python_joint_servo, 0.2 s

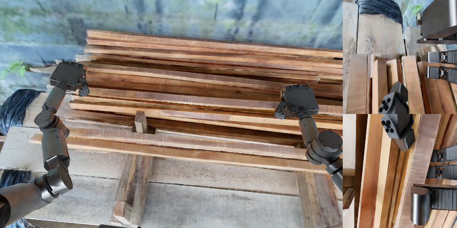R joints -71 82 -125 73 107 26 77, 656 -348 154, 12 -3 -99, -90 42 -12, 29, tips -59 -75 127, -67 -112 134, -42 -126 131, -6 -90 63. L joints -113 -83 -126 50 -91 -32 -57, 662 526 153, -6 1 -100, 90 44 -5, 52, tips -57 80 130, -66 138 126, -43 164 129, -11 105 32. Camera 48 53 1041, 51 6 -86, 12 -99 0
right.servo_j([-1.245, 1.423, -2.179, 1.269, 1.867, 0.454, 1.350])
right.gripper.move(0.029)
right.move_thumb(-0.059, -0.075, 0.127)
right.move_index(-0.067, -0.112, 0.134)
right.move_middle(-0.042, -0.126, 0.131)
right.move_ring(-0.006, -0.090, 0.063)
left.servo_j([-1.968, -1.448, -2.200, 0.867, -1.591, -0.558, -0.995])
left.gripper.move(0.052)
left.move_thumb(-0.057, 0.080, 0.130)
left.move_index(-0.066, 0.138, 0.126)
left.move_middle(-0.043, 0.164, 0.129)
left.move_ring(-0.011, 0.105, 0.032)

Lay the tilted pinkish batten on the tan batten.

right.servo_j([-1.228, 1.408, -2.199, 1.269, 1.934, 0.464, 1.314])
right.gripper.move(0.000)
right.move_thumb(-0.059, -0.075, 0.128)
right.move_index(-0.068, -0.113, 0.134)
right.move_middle(-0.042, -0.127, 0.131)
right.move_ring(-0.006, -0.090, 0.064)
left.servo_j([-1.957, -1.463, -2.221, 0.857, -1.686, -0.587, -0.894])
left.gripper.move(0.055)
left.move_index(-0.065, 0.138, 0.125)
left.move_middle(-0.043, 0.163, 0.129)
